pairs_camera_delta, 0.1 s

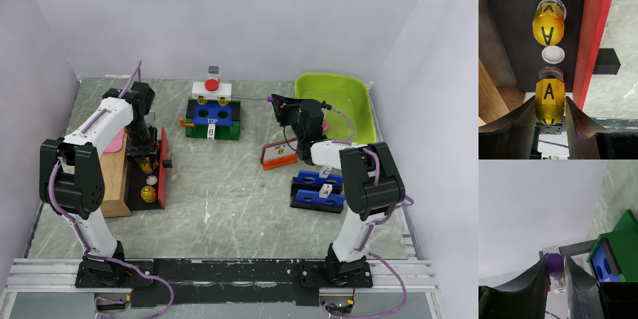R 117 -191 1009, -21 -72 66, -5 69 73, 16. L -276 17 951, -4 49 87, 100 -5 8, 30. Camera 946, 4 -51 -86

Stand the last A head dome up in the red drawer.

R: position x=+0 y=+0 z=+0 rotation rx=+0.0 ry=+0.1 rz=+0.0 grip=-7 | L: position x=+0 y=+10 z=+1 rotation rx=-1.7 ry=+0.1 rz=-0.1 grip=-30
